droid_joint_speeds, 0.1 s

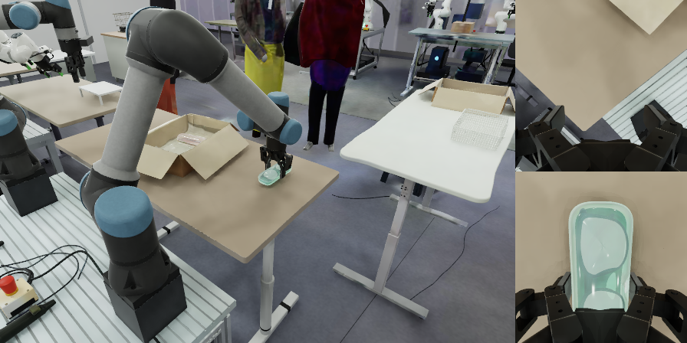R joints -192 -61 105 -133 -90 -11, 600 -402 34, -1 0 -100, -3 -100 0, 58. L joints -205 -118 117 -90 -89 17, 328 413 314, 1 2 -100, -66 -75 -2, 85. Camera -257 -999 664, 67 53 -52, 62 -78 0

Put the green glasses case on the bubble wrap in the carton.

[0.00, -0.08, -0.03, 0.11, 0.00, 0.00, 0.47, 0.00, 0.00, 0.00, 0.00, 0.00, 0.00, 0.00]
